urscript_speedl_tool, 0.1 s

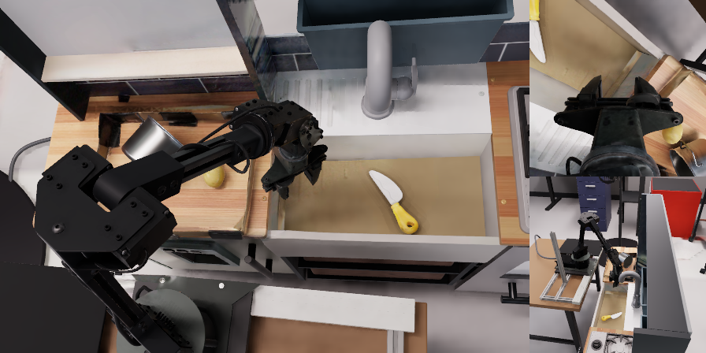R -90 666 232, -13 98 -13, -84 -18 -51, 39. Camera 700, -19 92 34, 98 20 0

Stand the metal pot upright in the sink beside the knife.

speedl(in_tool([-0.040, 0.031, -0.010, -0.02, -0.05, -0.11]), a=5)
rq_move(54)
